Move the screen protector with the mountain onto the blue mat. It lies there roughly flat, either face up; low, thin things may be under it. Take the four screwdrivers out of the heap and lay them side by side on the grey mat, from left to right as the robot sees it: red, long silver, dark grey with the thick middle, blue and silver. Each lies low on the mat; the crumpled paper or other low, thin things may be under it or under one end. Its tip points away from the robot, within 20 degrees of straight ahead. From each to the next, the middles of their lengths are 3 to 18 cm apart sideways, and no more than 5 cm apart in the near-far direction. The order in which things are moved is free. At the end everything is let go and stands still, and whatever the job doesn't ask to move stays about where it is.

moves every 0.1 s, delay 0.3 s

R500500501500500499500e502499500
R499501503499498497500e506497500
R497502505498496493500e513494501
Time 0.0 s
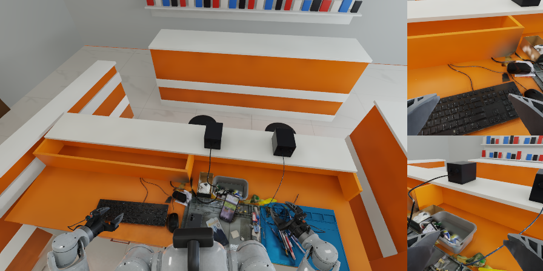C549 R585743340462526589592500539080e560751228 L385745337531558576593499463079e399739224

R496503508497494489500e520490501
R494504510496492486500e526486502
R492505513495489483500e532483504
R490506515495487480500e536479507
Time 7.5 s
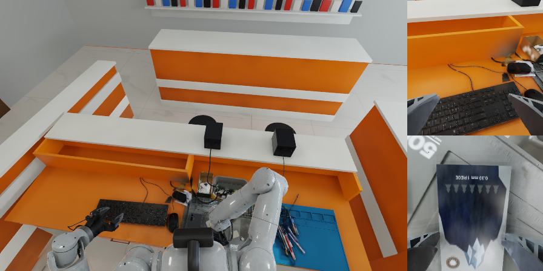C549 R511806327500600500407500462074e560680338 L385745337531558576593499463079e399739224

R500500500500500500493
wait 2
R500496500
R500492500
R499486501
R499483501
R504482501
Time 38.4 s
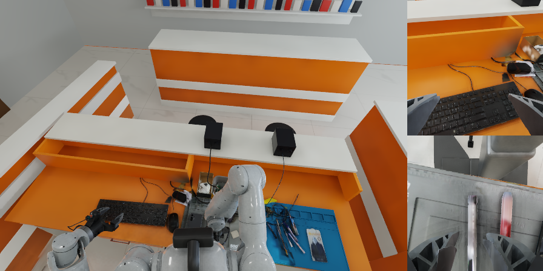C549 R508801319499599486400499499034e537662334 L385745337531558576593499463079e399739224

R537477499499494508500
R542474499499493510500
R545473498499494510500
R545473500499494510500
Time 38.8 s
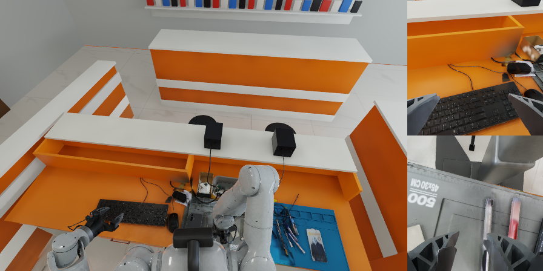C549 R516794318494599485401493492034e545655328 L385745337531558576593499463079e399739224

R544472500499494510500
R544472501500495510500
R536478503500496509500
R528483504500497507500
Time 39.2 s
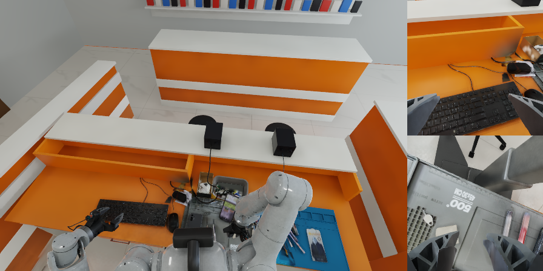C549 R535782316480596479406475478034e563645311 L385745337531558576593499463079e399739224

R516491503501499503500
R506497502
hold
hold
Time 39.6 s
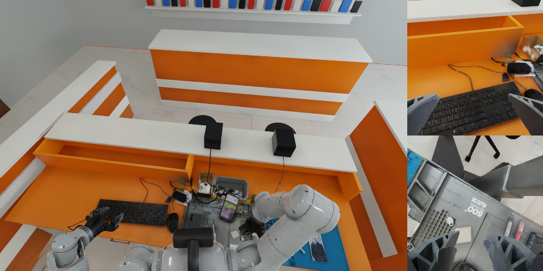C549 R546775316471593477410466473034e572643299 L385745337531558576593499463079e399739224

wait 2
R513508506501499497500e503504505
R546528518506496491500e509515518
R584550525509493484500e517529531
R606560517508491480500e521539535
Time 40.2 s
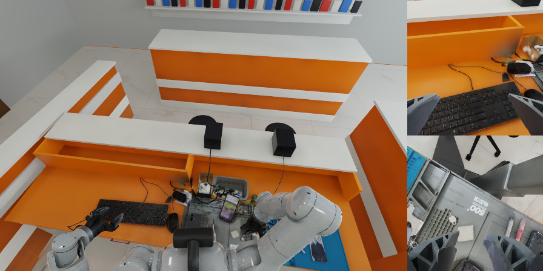C549 R548776317473594479410468472034e574645300 L385745337531558576593499463079e399739224

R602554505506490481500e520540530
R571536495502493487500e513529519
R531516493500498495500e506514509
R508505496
